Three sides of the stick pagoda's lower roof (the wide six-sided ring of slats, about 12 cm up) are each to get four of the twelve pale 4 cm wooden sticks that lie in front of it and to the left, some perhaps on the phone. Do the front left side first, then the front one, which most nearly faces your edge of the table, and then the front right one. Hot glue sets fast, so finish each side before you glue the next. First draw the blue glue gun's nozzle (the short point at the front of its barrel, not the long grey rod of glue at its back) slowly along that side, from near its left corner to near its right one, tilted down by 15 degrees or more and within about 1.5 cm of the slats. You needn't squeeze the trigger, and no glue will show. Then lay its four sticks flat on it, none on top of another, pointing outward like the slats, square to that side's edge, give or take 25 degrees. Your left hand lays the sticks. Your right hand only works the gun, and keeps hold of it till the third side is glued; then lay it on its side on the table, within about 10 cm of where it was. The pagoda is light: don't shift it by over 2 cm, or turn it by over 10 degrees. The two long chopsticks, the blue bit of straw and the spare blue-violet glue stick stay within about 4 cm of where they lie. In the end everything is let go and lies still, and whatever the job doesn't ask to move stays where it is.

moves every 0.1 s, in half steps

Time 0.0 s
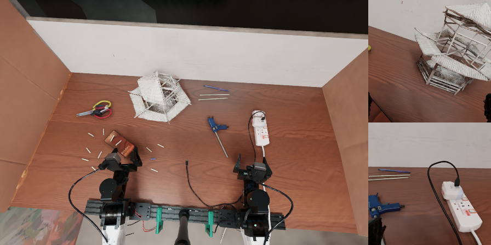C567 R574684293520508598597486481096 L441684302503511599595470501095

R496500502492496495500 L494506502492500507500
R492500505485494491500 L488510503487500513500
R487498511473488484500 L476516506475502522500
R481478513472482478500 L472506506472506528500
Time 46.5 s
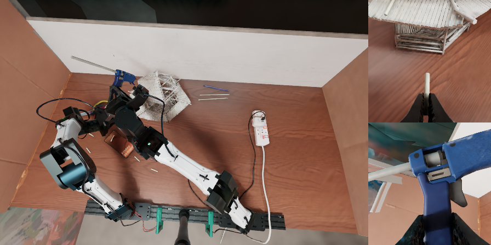C567 R442626339454497589533592520024 L422700343571553546554502416003

L526454556507510487500
L528458556507510489500
L532458560505512488500
L528464550505510490500
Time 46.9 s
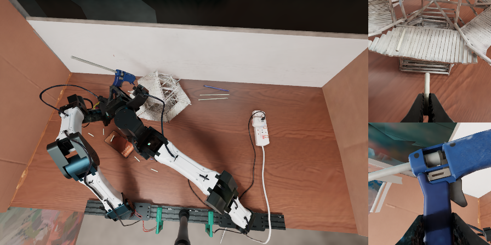C567 R442626339454497589533592520024 L427695353576550542547501412003

L531468548507510489500
L527470542505508490500
L529470544505508490500
L522478531505506490500
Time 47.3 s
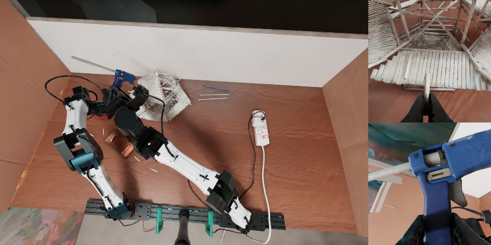C567 R442626339454497589533592520024 L431692359579548538542502409003

L520490523503504492500
L517498517501504492500
L519500517501504492500
L519500517501504492500
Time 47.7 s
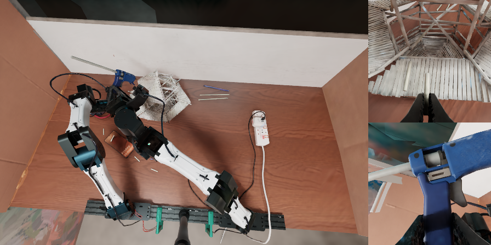C567 R442626339454497589533592520024 L434693361581547536540501408003

L517496515502504494500
L513494515502502494500
L513496515502502494500
L513498515502502494500
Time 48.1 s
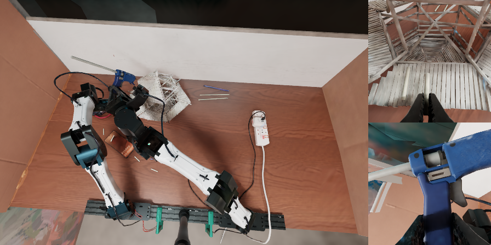C567 R442626339454497589533592520024 L437695363582547534538500408003

L511496511502502494500
L507492510504502494500
L503488508504500494500
L500488506504500494500
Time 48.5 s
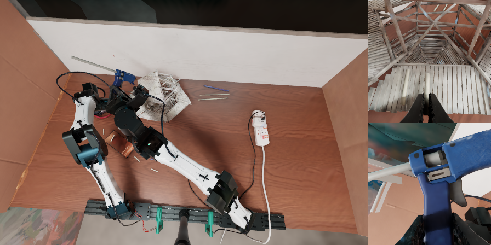C567 R442626339454497589533592520024 L438695363582547533538500407003

L500488506504500494500
L500488506504500496500
L500492504
L500494502
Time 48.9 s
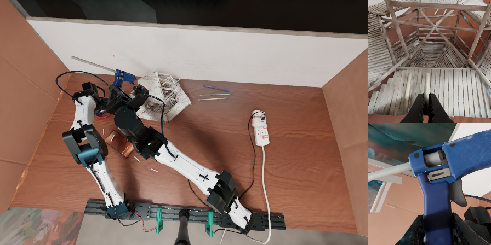C567 R442626339454497589533592520024 L438694364583545534537500407003

hold
hold
hold
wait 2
L504506502
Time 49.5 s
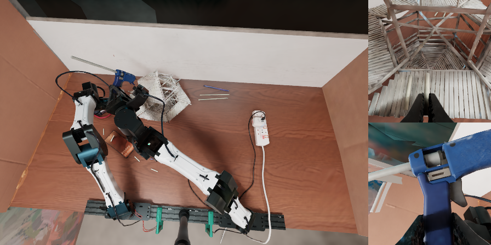C567 R442626339454497589533592520024 L438694364583544534537501407003

L510508505500502500500
L514512505
L518512505502504502500
L514512505502504502500
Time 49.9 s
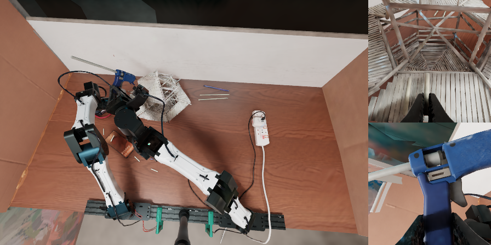C567 R442626339454497589533592520024 L439695365583544533537500407003

L510514501498502500500
L504518500
L504516500
L504512500
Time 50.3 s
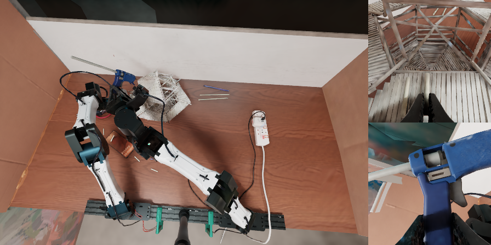C567 R442626339454497589533592520024 L440696365584544532536500407003

L504512498498502500500
L504512498498502500514
L504510500498502500510
L504504500
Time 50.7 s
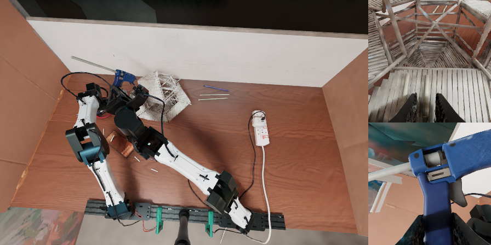C567 R442626339454497589533592520024 L440698365584544532536498407014

hold
hold
hold
hold
